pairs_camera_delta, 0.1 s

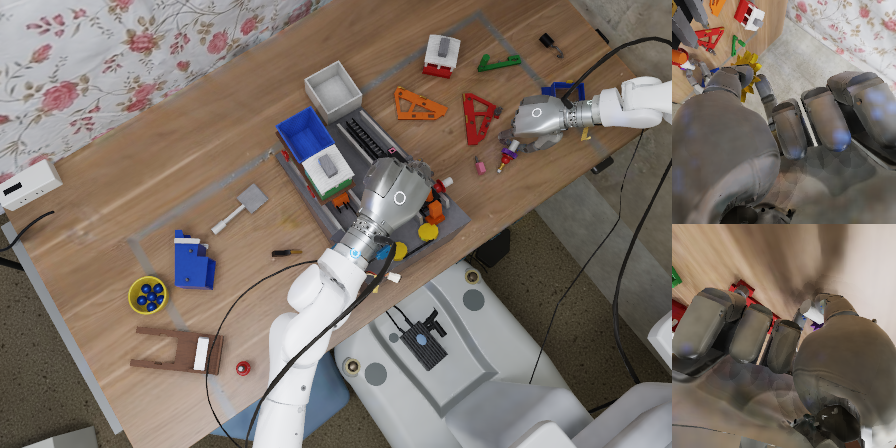R 414 -182 1266, 1 19 98, 86 49 -11, 13, tips -57 -150 233, -55 -172 234, -29 -143 139, -8 -143 134, 11 -149 126. L 123 -86 943, 3 -46 89, 36 -83 -44, 4, tips -57 160 215, -58 173 218, -33 153 124, -12 156 120, 8 161 112. Camera 1205, 0 -24 -97

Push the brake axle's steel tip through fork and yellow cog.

R: position x=-1 y=-4 z=-17 rotation rx=+0.0 ry=-0.1 rz=+0.1 grip=-13 thumb thumb_x=+0 thumb_y=+0 thumb_z=+0 | L: position x=+0 y=+0 z=+0 grip=-4 thumb thumb_x=+0 thumb_y=-1 thumb_z=+0 index index_x=+0 index_y=+0 index_z=+0 middle middle_x=+0 middle_y=+0 middle_z=+0
